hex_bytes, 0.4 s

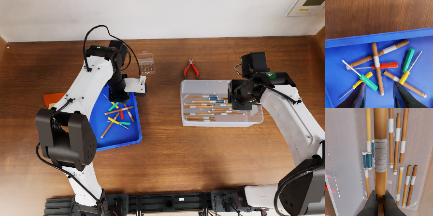R 262 650 293, -2 96 27, -1 27 -96, 7. L -145 679 306, 5 100 -6, 10 -7 -99, 29. Camera 794, 1 93 37, 100 -1 0

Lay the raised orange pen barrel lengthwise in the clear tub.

8088ACA1064C81381CFFF81D7DE8A17BA82077DB21
